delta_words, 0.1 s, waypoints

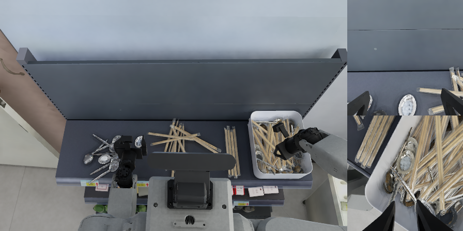R 413 1164 431, -27 96 12, 84 17 51, 26. L -203 1179 507, 4 32 95, 100 -2 -4, 89. Camera 1330, -2 89 46, 100 2 0

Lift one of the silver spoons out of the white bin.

R right 14 down 9 away 4 tipnear 4 ccw 12 tipleft 3 close 1
